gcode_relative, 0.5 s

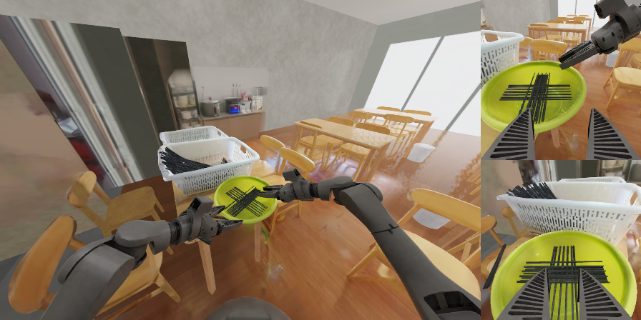R 573 -75 178, 50 71 -50, 77 -62 -11, 49. L 426 75 186, 62 -59 -51, -68 -73 0, 95. Base. Camera 48 26 672, 86 2 -51, 1 -100 -1

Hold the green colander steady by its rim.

T1 G91 G1 X0.0 Y0.0 Z0.0 A0.0 B0.0 C0.0 S50.1
T2 G91 G1 X0.0 Y0.0 Z0.0 A0.0 B0.0 C0.0 S95.7
M100 (base) 23.0 -8.2 0.3
